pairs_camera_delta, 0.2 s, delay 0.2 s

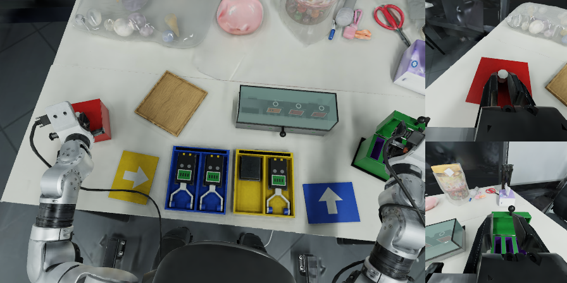R 406 -27 570, 44 -75 49, 89 43 -15, 31. L -326 -61 681, -32 -60 73, 93 -35 13, 16. Camera 692, 0 -35 -94

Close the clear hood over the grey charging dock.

R: position x=+19 y=+2 z=+0 rotation rx=+1.8 ry=+1.8 rz=+1.7 grip=+1 | L: position x=+0 y=+0 z=+0 grip=-15
